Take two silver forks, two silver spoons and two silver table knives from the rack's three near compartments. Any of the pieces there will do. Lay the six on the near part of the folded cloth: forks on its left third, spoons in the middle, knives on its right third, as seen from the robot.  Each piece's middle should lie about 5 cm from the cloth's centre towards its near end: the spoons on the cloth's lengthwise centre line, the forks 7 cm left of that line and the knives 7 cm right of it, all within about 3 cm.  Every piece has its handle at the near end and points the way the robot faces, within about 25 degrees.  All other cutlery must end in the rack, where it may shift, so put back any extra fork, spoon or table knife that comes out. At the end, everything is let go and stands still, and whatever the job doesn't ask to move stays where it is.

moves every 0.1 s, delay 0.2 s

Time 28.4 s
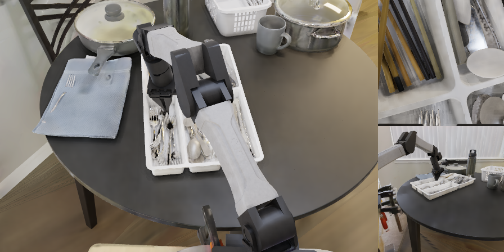C545 R486697465514595528599489486003

R502467490
R502455487
R502442486
R501438489503501502498
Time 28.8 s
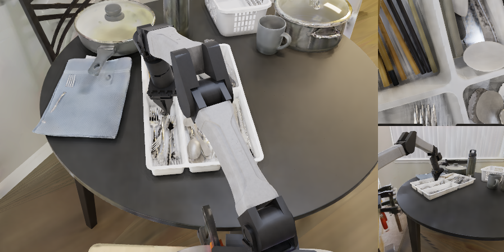C545 R487697462516596523598487487003

R499437493505501503498
R497448498505501503498
R497461497504501502498
R498470496
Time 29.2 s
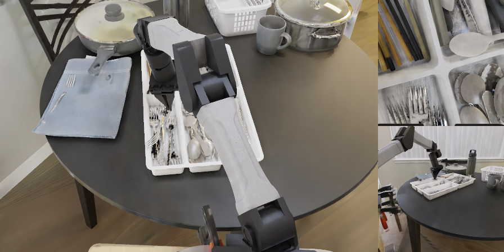C545 R488688460516596524598487486002

R498472497
R498472497503499501499
R498472497503499501499
R497473498503499502499
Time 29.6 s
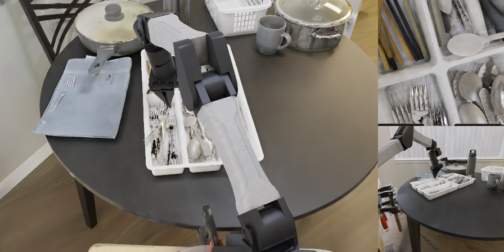C545 R488687459516596523598487485002

R497476501503499502499
R498484502503500501499
R499495501
R500502500
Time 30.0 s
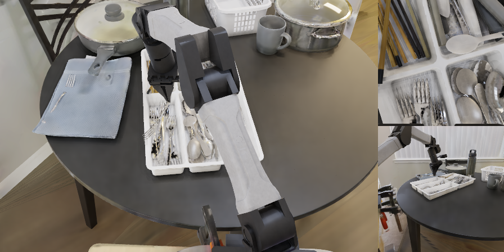C545 R488680459515595526598489485002

R500504500
R500504501
R500504501
R500503501
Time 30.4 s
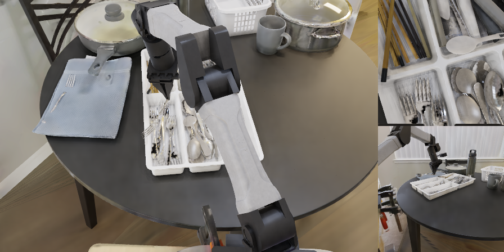C545 R488679458515595526598489485002

R500504501
R500504501
R500503501
R500503501
R500503501
R496502501500496501499
R492502500499493501499
R481500499500484503499
R471499498500475505499
R458498496500464506499
R449495496502456508499
R444493498504451510499
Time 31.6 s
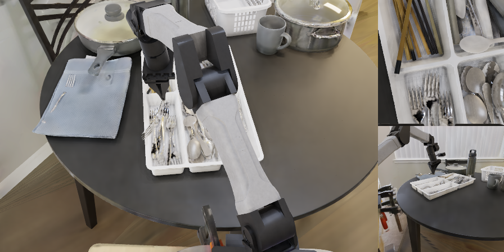C545 R481679457508596527600491502002

R442491501507449511499
R442488503509448511499
R442486504512448511499
R442485504514447511499
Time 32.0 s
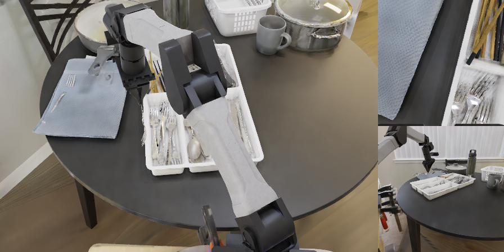C545 R464678452488596526588499547002

R442487503515447511499
R442487503517448511499
R441486504519448512499
R442488504521449512499
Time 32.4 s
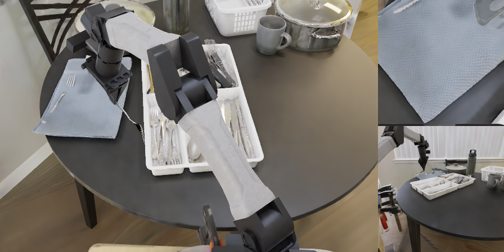C545 R447675449467592523556500583002

R441489503523450512499
R441491503524451512499
R441492502526451513499
R442495502527452513499
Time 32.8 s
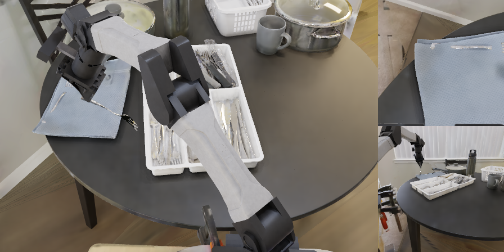C545 R431671447448584517513488598002

R443498502528453513499
R445502503530454514499
R446503503531455515499
R449503505533457516499
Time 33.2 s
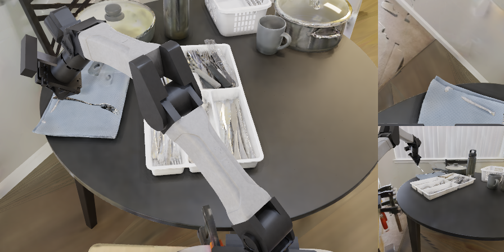C545 R416669444433574508473465590002

R451504507535458518499
R458509513537460520499
R464513518539461521499
R477518525536468520499
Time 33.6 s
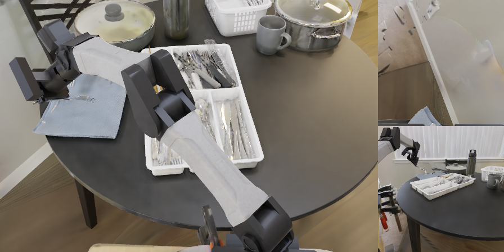C545 R403673444423563498449440561002

R487522528533474519499
R500519533527482516499
R507514535523488514499
R508507531520491513499
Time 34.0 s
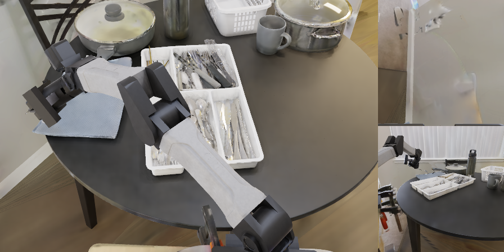C545 R399683447416553490446421529002

R505504526518493512499
R503504520515494510499
R504508517512495508499
R505510513510495506499
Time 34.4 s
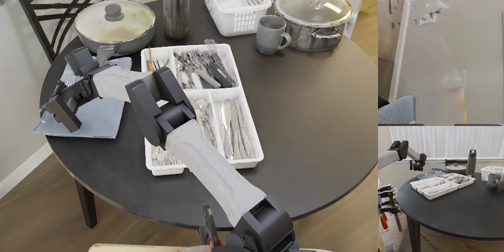C545 R402687455412548492452414516002

R506509513509496505499
R506505513508497505499
R504502512508498505499
R503501511507498505499
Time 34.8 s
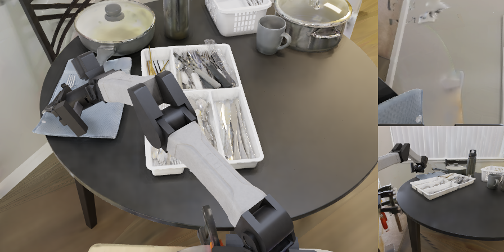C545 R403690456412546491453413512002

R503502510507498505499
R503503509506499504499
R503504508506499503499
R504504508505499503499
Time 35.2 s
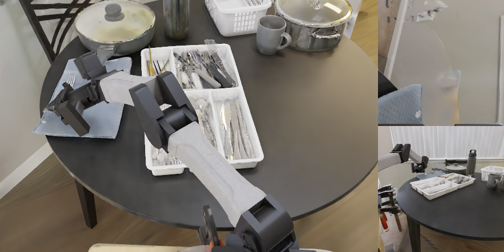C545 R403690457411545491454412510002

R504506507505499502499
R504506507504499502499
R504506506503499502499
R503504504
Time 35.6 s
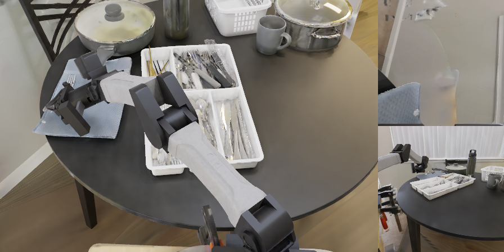C545 R404690458411544492455411507002

R500499502
R498495500
R497495499
R497496499
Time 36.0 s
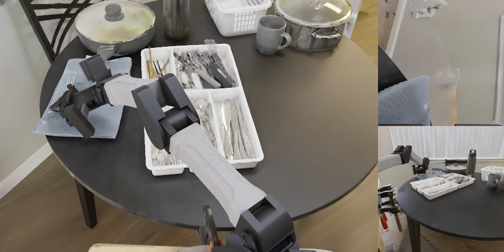C545 R405692459410544492456410506002

R498496499
R498497499
hold
hold
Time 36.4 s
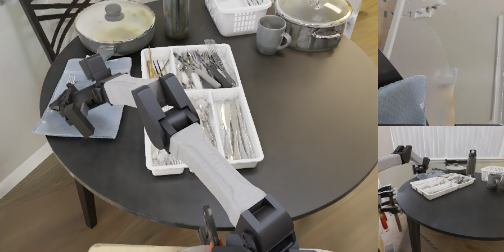C545 R405691460410543493457410505002

R501500500500501500516
R501500500500501500516
R501500500500500500514
R502502499
R502502499
